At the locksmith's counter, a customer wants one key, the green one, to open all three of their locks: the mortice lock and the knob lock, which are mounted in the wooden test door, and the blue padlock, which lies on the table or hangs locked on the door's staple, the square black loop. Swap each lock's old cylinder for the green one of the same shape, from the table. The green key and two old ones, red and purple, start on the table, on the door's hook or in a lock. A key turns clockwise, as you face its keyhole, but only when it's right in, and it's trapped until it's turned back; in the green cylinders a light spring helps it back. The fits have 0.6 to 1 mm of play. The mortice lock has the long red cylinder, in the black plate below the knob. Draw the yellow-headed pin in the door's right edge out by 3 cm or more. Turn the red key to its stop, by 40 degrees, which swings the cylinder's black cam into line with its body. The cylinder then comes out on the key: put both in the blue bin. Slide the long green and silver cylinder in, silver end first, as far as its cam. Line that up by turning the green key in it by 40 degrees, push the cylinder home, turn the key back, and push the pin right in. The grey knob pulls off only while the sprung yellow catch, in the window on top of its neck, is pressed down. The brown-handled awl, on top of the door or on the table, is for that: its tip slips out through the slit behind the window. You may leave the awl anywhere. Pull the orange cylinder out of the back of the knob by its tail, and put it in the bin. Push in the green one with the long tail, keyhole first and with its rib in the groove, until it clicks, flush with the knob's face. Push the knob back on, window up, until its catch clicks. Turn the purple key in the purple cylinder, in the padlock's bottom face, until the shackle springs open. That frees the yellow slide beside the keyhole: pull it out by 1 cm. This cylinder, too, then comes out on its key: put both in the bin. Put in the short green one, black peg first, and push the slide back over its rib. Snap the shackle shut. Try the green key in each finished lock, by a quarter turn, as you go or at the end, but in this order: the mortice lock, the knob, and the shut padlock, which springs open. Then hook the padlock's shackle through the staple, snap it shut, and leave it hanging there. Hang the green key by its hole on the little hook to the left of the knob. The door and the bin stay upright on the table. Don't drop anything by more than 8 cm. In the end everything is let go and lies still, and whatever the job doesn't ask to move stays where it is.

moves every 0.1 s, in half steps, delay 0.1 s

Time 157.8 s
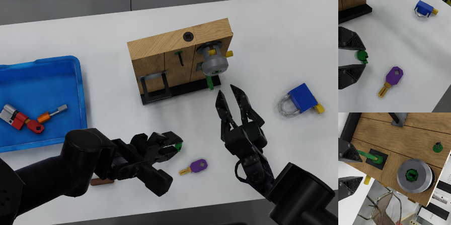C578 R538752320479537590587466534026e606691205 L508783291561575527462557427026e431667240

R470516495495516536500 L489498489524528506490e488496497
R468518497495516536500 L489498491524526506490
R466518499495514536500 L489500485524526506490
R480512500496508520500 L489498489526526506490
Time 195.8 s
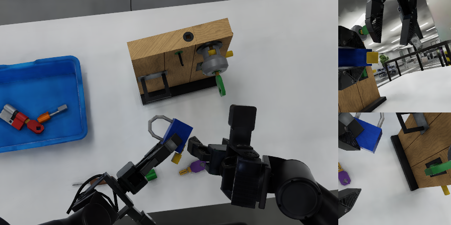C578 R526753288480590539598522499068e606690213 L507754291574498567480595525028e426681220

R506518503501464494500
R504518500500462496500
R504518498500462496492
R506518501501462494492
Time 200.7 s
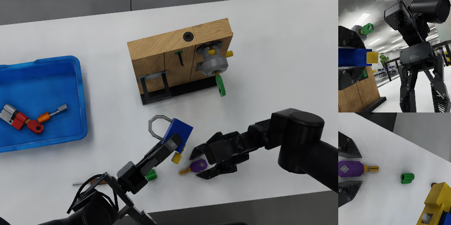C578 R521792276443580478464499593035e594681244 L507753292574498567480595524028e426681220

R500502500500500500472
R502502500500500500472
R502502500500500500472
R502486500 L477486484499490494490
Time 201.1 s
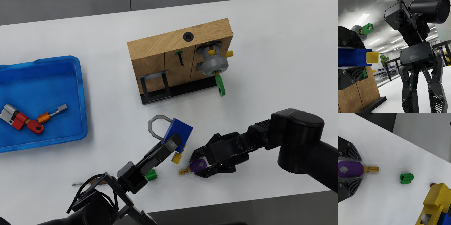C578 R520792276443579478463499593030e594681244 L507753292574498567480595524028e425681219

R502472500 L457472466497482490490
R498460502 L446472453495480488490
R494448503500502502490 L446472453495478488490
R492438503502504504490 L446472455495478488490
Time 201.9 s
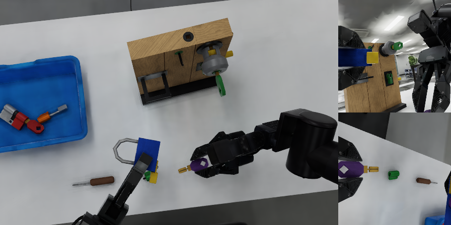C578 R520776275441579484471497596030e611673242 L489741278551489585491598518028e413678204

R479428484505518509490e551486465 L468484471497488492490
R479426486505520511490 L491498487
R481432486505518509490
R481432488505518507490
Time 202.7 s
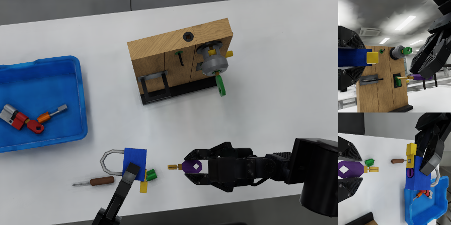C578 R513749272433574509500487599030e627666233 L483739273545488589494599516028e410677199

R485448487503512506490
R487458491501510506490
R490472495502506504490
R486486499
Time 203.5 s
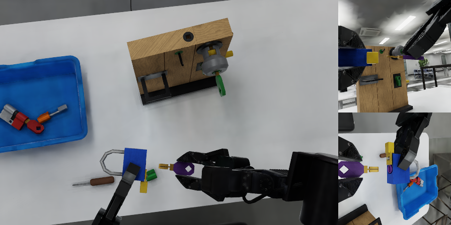C578 R508739270432571518510485598030e627667230 L483738273545488589495599516028e410677199

R482496502
R482494504
R488494505
R492496503
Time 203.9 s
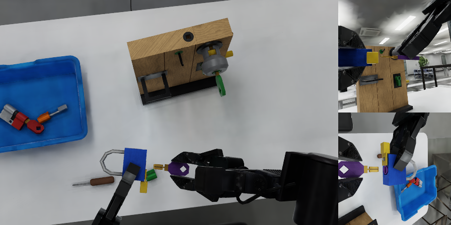C578 R505739270432571518510485598030e625669231 L483738273545488589495599516028e410677199

R496498504
R496496502
R496496502
R496496502
R496496500
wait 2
R492498501500500498490
R488500501501500494490
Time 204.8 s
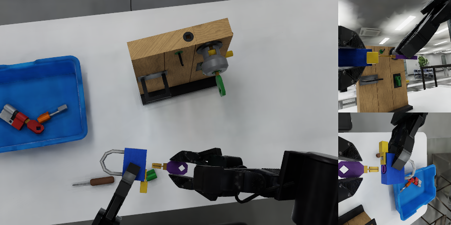C578 R505739271432571518510485598030e624669232 L483738273545488589495599516028e410677199

R484498501499500494490
R484496501499498494490
R490496503
R492498501
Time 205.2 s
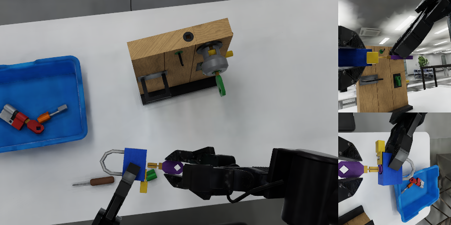C578 R502738271435574517509485598030e621671234 L483738273545488589495599516028e410677199

R496502498
R494502499
R494502501
R494500501
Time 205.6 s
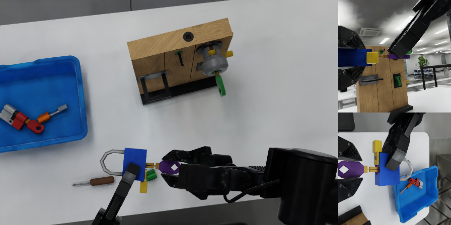C578 R500738271435574517509485598030e619672235 L483738273545488589495599516028e410677199

R496500500
hold
hold
hold
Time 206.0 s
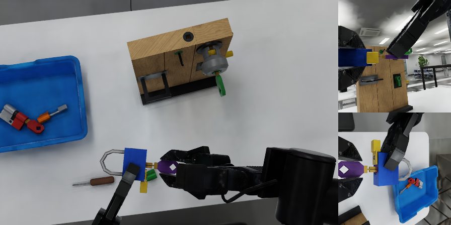C578 R500738271435574517509485598030e618672236 L483738273545488589495599516028e410677199

hold
R492500501
R486500501500500498490
R484500501
R486498501500500498490
R486498503
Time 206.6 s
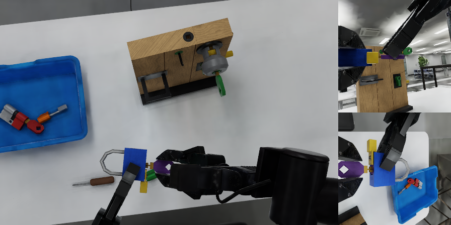C578 R497738271436575517508485598030e616674237 L483738273545488589495599516028e410677199

R484498503500502498490
R490500501
R496498502
hold
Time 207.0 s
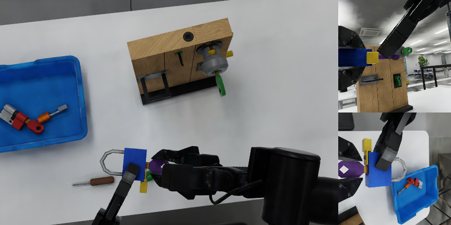C578 R495738272437576518509484598030e613675238 L483738273545488589494599516028e410677199

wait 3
R500502502484498501490
R500502502468496501490
R499500506464498503490
R499500506466498503490
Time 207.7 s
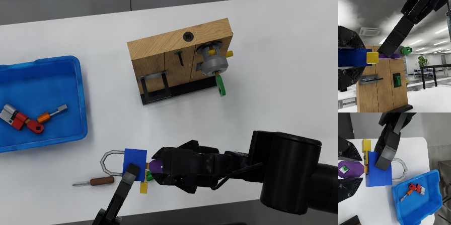C578 R495738272436577505507500600030e611674241 L483739273545489589494599515028e410677199

R499502506466498503490
R499502506466498503490
R499502506464498503490
R499504506464498503490
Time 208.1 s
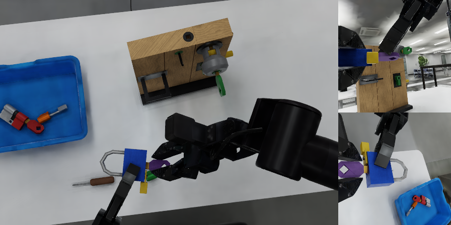C578 R495738272435574483505526596030e607673245 L483739273545489589494599515028e410677199

R499504506464498503490
R500504504466498501490
R502504504466498501490
R500504504464498501490
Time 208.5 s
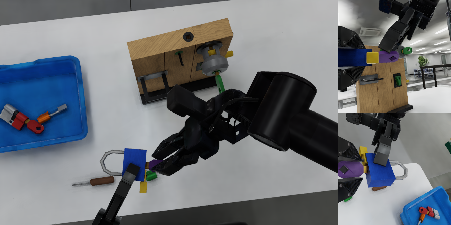C578 R495738272434565463503551586030e601672250 L483739273545489589494599516028e410677199

R500506504464498503490
R502506504464498503490
R502506504464498501490
R500506504464498501490
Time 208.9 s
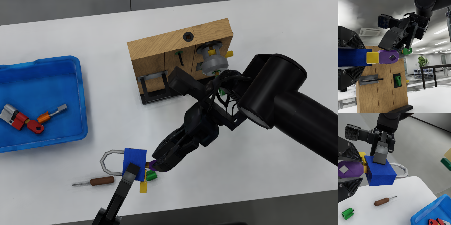C578 R495738273433551446499572569030e590671255 L483738273545488589494599516028e410677199

R499506506466498501490
R499506506466498501490
R500506504480498500490
R500506504
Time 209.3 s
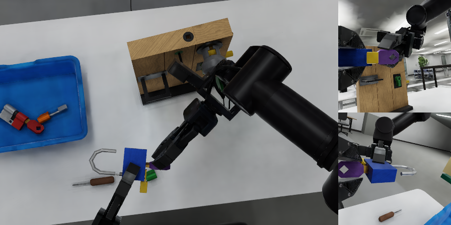C578 R495738273434535434497587549030e576669259 L483738273544488589494599516028e410677199

R502502502
hold
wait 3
R502502500502500498514
R502502500502500498512
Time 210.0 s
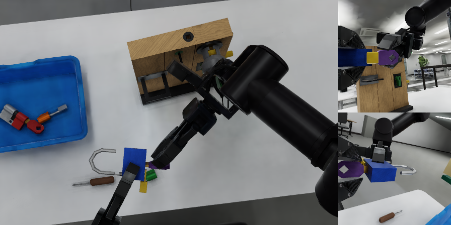C578 R495739274434534433497588548030e574669259 L483738273544488589494599516028e410677199

R522490520500502500510 L496498504497488494490
R539480538 L491496507495478486490
R533486535 L500494504497484488490
R516490520500512496500 L498498504497482488490
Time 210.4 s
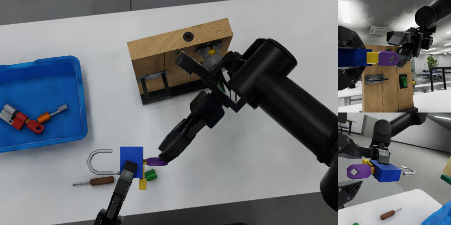C578 R499736278433534434497588548040e577668260 L482738274536488593498599513028e412679197

R509492509500522496500 L489496509495474484490
R506492499500530496500 L495494508496470480490
R497492488500532496500 L495494508498470480490
R494492479498534500496 L495496506500472480490
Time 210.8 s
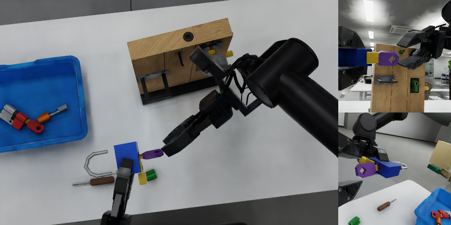C578 R500735281424538447509587549040e588670257 L480737276517487598507599512028e417684194

R494494479498534500500 L493496507502472480490
R494498477496534500495 L491500507502472480490e550532460
R492494477498534502500 L491498507504472480490e556532457
R494496475495534506500 L488504503504470480490
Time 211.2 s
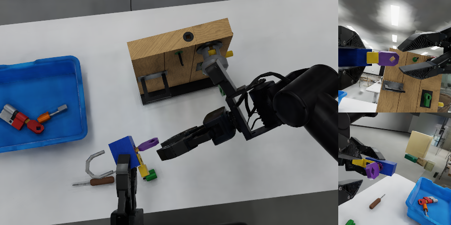C578 R498733278413539468522587545036e601678244 L478736278495484599519597516028e426690189

R494498477495534508500 L489502505506470480490
R494500477495532506500 L493500507508474483490
R494500477495528506500 L493500507507476485490e565522468
R498500482495522506500 L493502505503482488490e556516463
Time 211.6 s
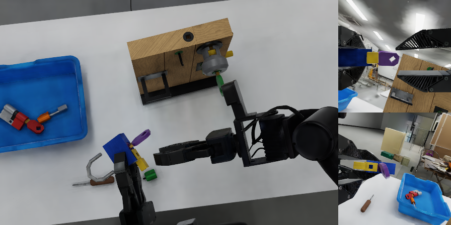C578 R496732276407534489528589537035e607685227 L476735280474481595527593526028e437695185

R498500482495522506500 L494508495499488492490
R495498484497524506500 L499506494
R494500479497520506500
R497500484498510504500 Le510500483
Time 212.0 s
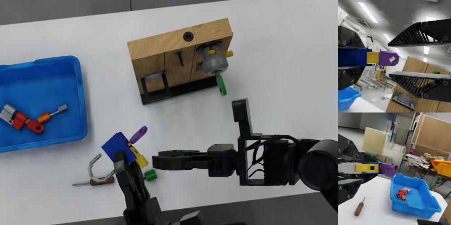C578 R495732274405530505530590530035e609688215 L476736280467481593529591529028e443696181

R499498490 Le510500483
L496506496
hold
hold
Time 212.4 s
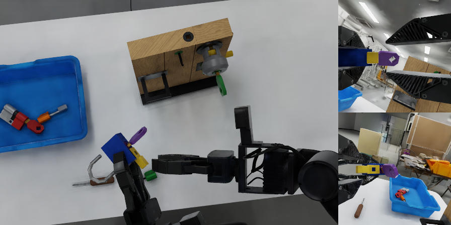C578 R494732273405529507530591529035e610689211 L475736280467482593529591528028e444697179

hold
hold
hold
hold
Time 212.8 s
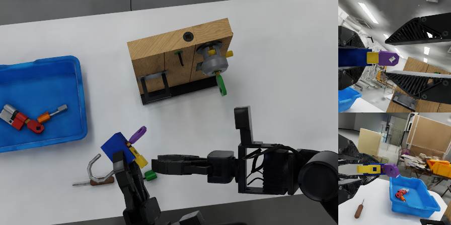C578 R494732273405529507530591529035e610689211 L475736280467481593529591529028e444697179

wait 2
R480508502
R463512505
R459508504
R467506505
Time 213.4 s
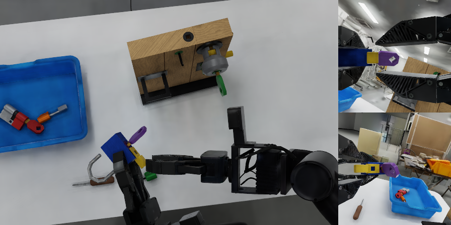C578 R490733273405529507530591529035e607690212 L475736280467481593529591529028e444697179

R474506504
R478506502
R488504501
R496500502
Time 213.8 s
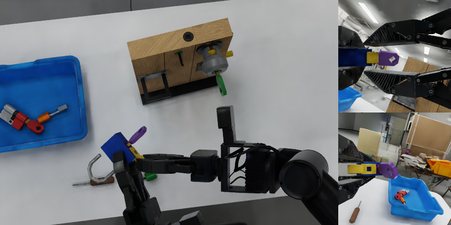C578 R486734274405529507530591529035e603692213 L475736280467481593529591529028e444697179

R498500502500498498465
R498500502500498498465
R498498500500498500475
R498500500500500500482
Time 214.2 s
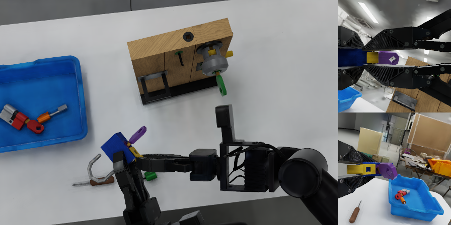C578 R486734274405530507530591529020e603692214 L475736280467481593529591529028e444697179

R498500500500500500482
R498500500500500500482
R503500494
R507500491
R507502489
R509502487
R511502485
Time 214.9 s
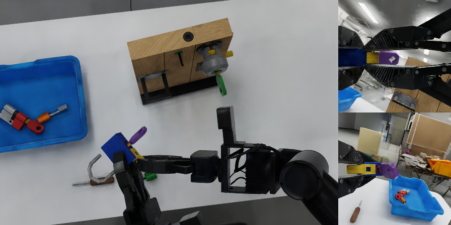C578 R486734273405530507530591529020e604691213 L476736280467481593529591529028e444697179

R509502487
R505502492
R503502494
R503500494
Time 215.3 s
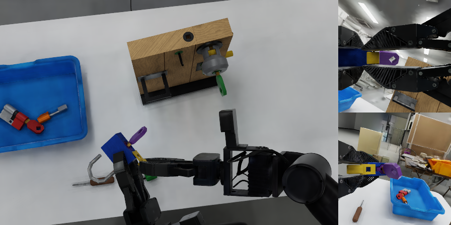C578 R487734272405530507530591529020e605691211 L476736280467481593529591529028e444697179

R502500496
R502500496
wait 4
R500502498500500500516
R500502498500500500516
R524494496500500500513
R546484500502500500506 Le512500483
R557472511505490488505 L497496490502514500490e478490474
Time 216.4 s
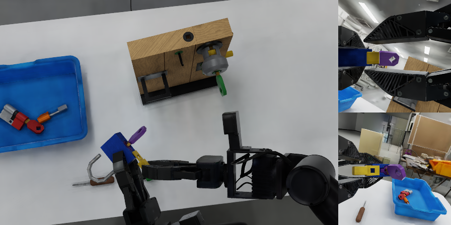C578 R490733270405529506530591529033e607690211 L475735281467481593529591529028e443696179

R555458517510480479500 L492502473502526500490
R533458529511486485500 L490500477504522504490
R533460531511486485505 L497498490506522505490
R542456524512478479505 L509494495508530503490
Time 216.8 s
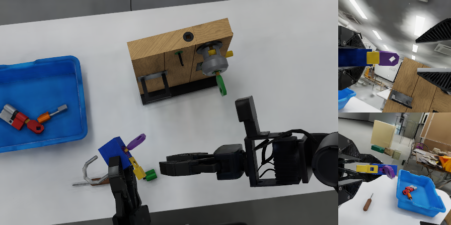C578 R500727271408540496536586536037e614684218 L474735277480479596533591527028e436694176

R529464531511486487500 L500498498504522504490e470486493
R517468538511486487505 L507496511506522505490e482492500
R519474532510476481500 L519498516508528501490
R503476556512472481500 L520498524512532503490
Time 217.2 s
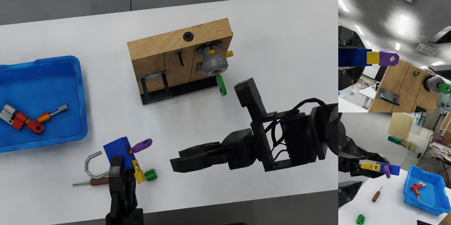C578 R506722273416552486541579545042e614679230 L476734278498475597537590524028e430691177

R486490563510470481500 L524494528514534503490
R475498556507474485500 L520494526514528503490
R473498550507482491500e459444581 L514496519512520505490
R477504536505486492500e470446562 L515496515508516503490
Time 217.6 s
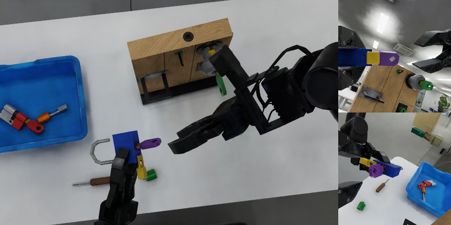C578 R505721283426562472539572557044e605671249 L480734282518467593541588524028e427690184

R487508533505488490500 L513496511506512501490
R486504527505490494500 L511496509506510501490
R488500519504494496500 L512498505504508502490
R493500511 L514498505504510502490e508504503
